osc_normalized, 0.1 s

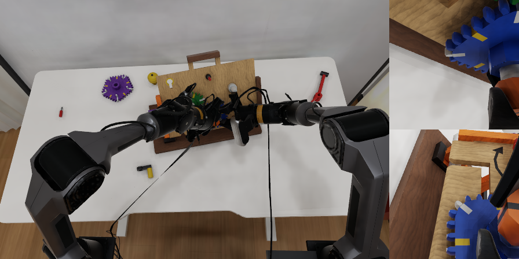R 393 -28 132, 19 88 -44, 60 25 76, 32. L 367 -19 155, 35 -39 -85, 59 -62 52, 25. Camera 14 -10 873, 41 6 -91, 2 -100 -6

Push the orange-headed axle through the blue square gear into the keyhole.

[0.000, 0.000, 0.000, 0.000, 0.000, 0.000, 1.00, 0.000, 0.000, 0.000, 0.000, 0.000, 0.000, 1.00]
